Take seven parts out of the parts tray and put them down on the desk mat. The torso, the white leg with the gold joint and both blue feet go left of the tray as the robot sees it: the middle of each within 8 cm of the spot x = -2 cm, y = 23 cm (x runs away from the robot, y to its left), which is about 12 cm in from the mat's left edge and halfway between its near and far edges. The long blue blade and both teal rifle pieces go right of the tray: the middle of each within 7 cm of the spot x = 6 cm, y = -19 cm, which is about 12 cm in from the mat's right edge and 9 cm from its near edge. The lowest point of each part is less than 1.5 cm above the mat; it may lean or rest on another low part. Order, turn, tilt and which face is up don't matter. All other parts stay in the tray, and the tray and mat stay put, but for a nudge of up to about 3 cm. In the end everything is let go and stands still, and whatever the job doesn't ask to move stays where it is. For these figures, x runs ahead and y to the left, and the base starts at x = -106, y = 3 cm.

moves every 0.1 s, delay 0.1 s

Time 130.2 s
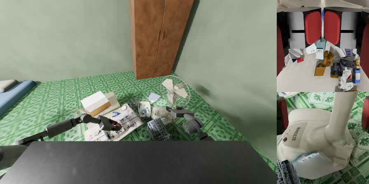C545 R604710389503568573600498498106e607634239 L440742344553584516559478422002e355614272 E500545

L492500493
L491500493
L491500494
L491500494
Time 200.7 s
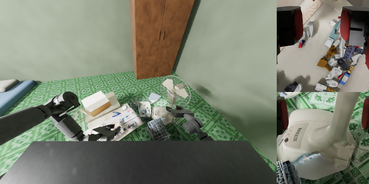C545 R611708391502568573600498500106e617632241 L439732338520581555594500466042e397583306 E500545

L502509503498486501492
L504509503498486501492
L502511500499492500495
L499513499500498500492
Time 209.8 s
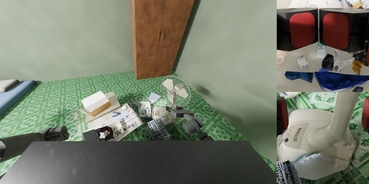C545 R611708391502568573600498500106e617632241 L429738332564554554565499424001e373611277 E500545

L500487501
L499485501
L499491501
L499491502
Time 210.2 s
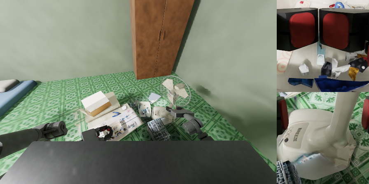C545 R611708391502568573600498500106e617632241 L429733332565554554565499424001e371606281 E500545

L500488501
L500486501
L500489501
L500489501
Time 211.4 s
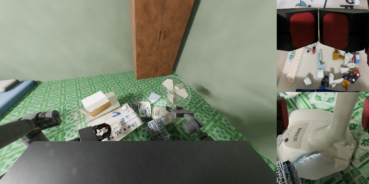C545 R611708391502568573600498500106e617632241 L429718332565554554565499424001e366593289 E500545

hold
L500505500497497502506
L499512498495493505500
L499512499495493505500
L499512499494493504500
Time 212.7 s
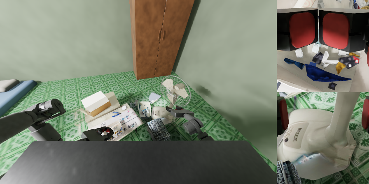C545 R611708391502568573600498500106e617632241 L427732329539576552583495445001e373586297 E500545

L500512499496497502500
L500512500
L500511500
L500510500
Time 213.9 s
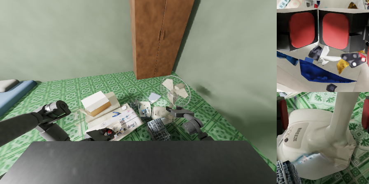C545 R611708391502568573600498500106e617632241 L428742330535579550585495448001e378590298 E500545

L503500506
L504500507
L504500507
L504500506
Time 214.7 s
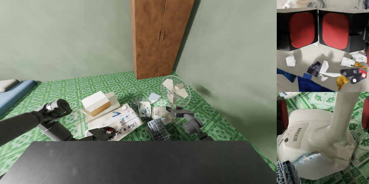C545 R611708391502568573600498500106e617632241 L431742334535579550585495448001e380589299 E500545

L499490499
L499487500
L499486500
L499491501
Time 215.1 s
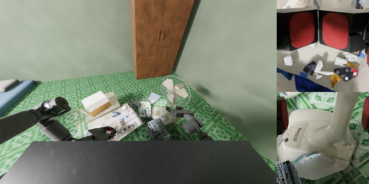C545 R611708391502568573600498500106e617632241 L431737333536579549585494448001e379586300 E500545

L500491502
L500488502
L501486503
L500486503
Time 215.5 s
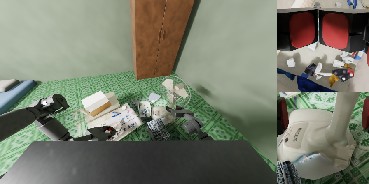C545 R611708391502568573600498500106e617632241 L432733333536579549585494448001e378582302 E500545

L500492502
L500494503505505498500
L501492503511510495500
L502491502512513494500
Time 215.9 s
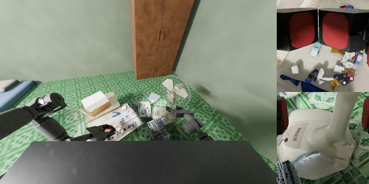C545 R611708391502568573600498499106e617632241 L432728335540576552583495444001e376581301 E500545

L501491502511513494500
L501491502511512493500
L503490503511513492500
L502495498506508495500
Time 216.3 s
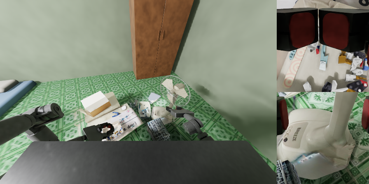C545 R611708391502568573600498500106e617632241 L431725338556562555571499430001e369589293 E500545

L503498496502503498500
hold
hold
hold
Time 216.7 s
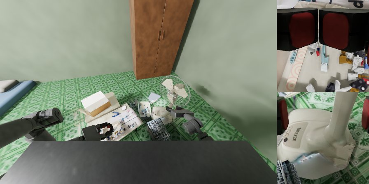C545 R611708391502568573600498500106e617632241 L431724337560558555567500426001e367594290 E500545

hold
L498504497501500499514
L497508494502500498505
L496509492502501497500
L496510490502501497500
L496510491503501497500
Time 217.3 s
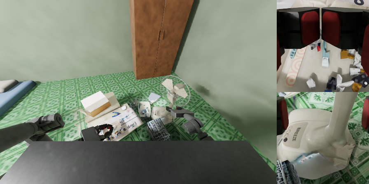C545 R611708391502568573600498500106e617632241 L429727335562555556567500426002e368600285 E500545

L496509491503501496505
L498509493501501498506
L501510496500500500506
L501510499500500500511
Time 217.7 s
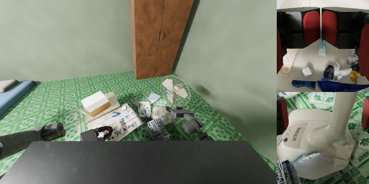C545 R611708391501568573600498500106e617632241 L428731332565551557566500425003e369608277 E500545

L500509500500500500511
L500510499500500500516
L501510499500500500513
L501510499500500500514
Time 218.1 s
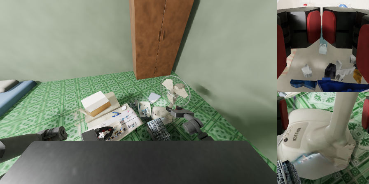C545 R611708391502568573600498500106e617632241 L428734333565550558566500425013e372612274 E500545

L500509500500500500510
L500509499
L501510499
L500510499500500500506
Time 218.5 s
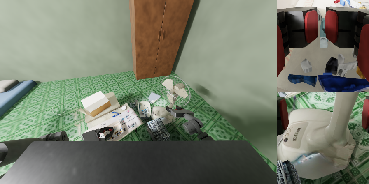C545 R611708391502568573600498500106e617632241 L428738333565550558567500425014e374617269 E500545

L499510498500500500516
L499507498500500500508
L499504498
L498505497499500500495
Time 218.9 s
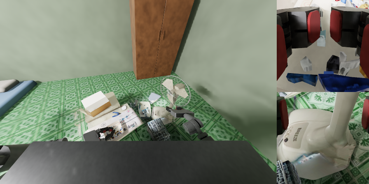C545 R611708391501568573600498500106e617632241 L428740334565548559567501425023e377621263 E500545

L498506497499500500495
L499505497499500500495
L499504497499500501495
L499504498500500501495
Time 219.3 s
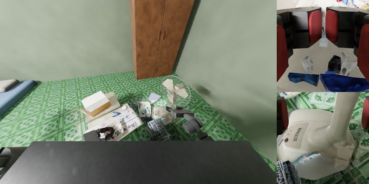C545 R611708391501568573600498500106e617632241 L428740334565548559567500426012e378623259 E500545

L500504498500501500496e503504493
L499504496 B500500495
L498502500e498497503 B500500495
L499502498499500501508e497496504
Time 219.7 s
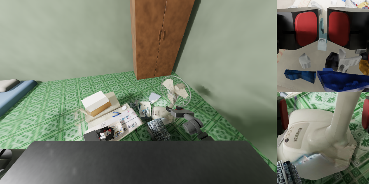C545 R611708391502568573600498500106e617632241 L429741333566548558566500425002e379624258 E500545

L498502500
L500501501
hold
hold
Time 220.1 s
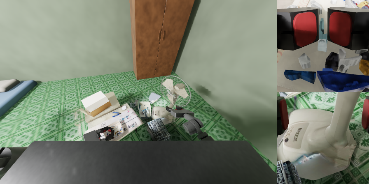C545 R611708391502568573600498500106e617632241 L429741333565549558566500425002e378623259 E500545

L499502499
L501496500
L503490502
L503492502
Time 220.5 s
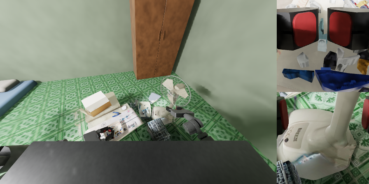C545 R611708391502568573600498500106e617632241 L429741332565550557566499425002e377621263 E500545

L501490503
L500487502
L500489501
L499489502
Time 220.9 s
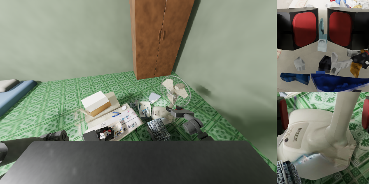C545 R611708391502568573600498500106e617632241 L429738332565551557566499425002e373615271 E500545

L499487501
L500485501
L500491501
L500491501
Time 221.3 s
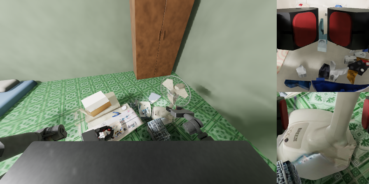C545 R611708391502568573600498500106e617632241 L430732332565550557566499425002e370610276 E500545

L500488500
L500486501
L500489502
L499489502
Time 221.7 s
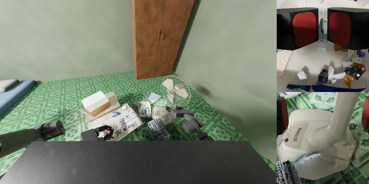C545 R611708391502568573600498500106e617632241 L430728332565550557566499425002e368605280 E500545

L499487501
L499486501
L500486501
L500486501
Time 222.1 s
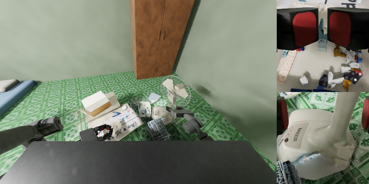C545 R611708391502568573600498500106e617632241 L429723332565550557566499425002e366601283 E500545

L500485501
L499491501e501495506
L500498501e504501503
hold
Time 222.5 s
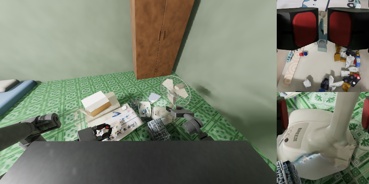C545 R611708391502568573600498500106e617632241 L428718332565551557566499425002e365597285 E500545

hold
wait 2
L505500503
L510500506
L512499507
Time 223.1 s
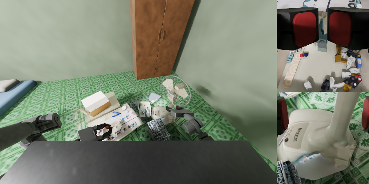C545 R611708391502568573600498500106e617632241 L430718333565550557566500425002e365597286 E500545

L508500504
L507500504
L510500505
L512500506
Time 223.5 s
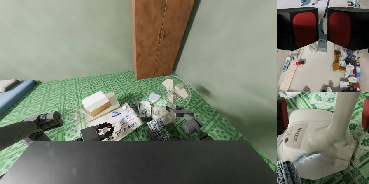C545 R611708391502568573600498500106e617632241 L434718335565550557566500425002e367596288 E500545

L513500507
L513500507
L512500506500499500500
L512500506
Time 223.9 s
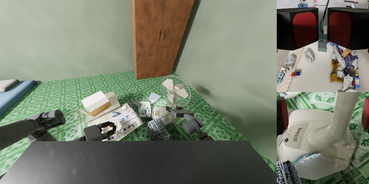C545 R611708391502568573600498500106e617632241 L439718338565550557566500425002e370596290 E500545

L508500504
L508500504
L511500506
L512500507499500501500
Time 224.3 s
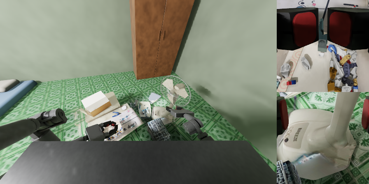C545 R611708391502568573600498500106e617632241 L443718340564550558567500426002e372595291 E500545

L512500506
L512500507
L512500507
L513500506
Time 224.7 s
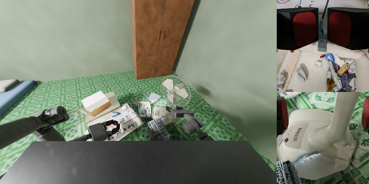C545 R611708391502568573600498500106e617632241 L448718343564551557567500426002e374594293 E500545

L511500506
L511500506
L512500506
L512500506
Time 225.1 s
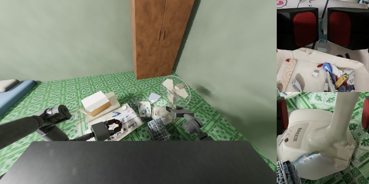C545 R611708391502568573600498500106e617632241 L453718346564551557567500426002e377594295 E500545

L513500507
L512501507
L513500507500500501500
L512500506e511497506
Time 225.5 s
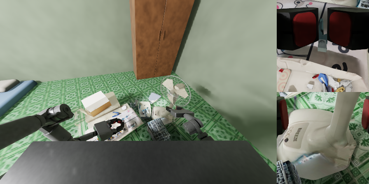C545 R611708391502568573600498500106e617632241 L459718348564551557567500426002e380594296 E500545

L512499507
L512500507
L512500506
L512500506499499500500
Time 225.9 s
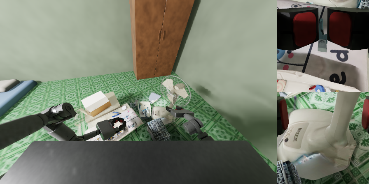C545 R611708391502568573600498500106e617632241 L464718351564552557567500426002e384594298 E500545

L512500507
L512500508
L512500506
L512500506
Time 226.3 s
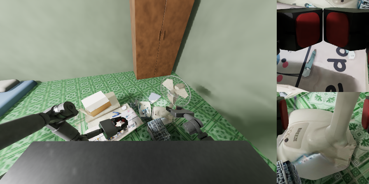C545 R611708391502568573600498500106e617632241 L469718354563552557568499426002e387593299 E500545

L512500506
L511500506
L512500507
L513501507
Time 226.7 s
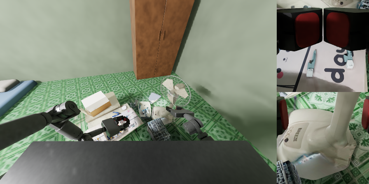C545 R611708391502568573600498500106e617632241 L474718357563552557568499426002e390593300 E500545

L513501506500500501500
L512500506
L512500507
L512501507
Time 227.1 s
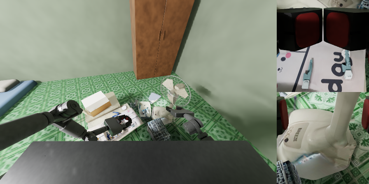C545 R611708391502568573600498500106e617632241 L479718359563553557568500426002e394593301 E500545

L511501505
L510504505
L510508505
L510509504499500501500
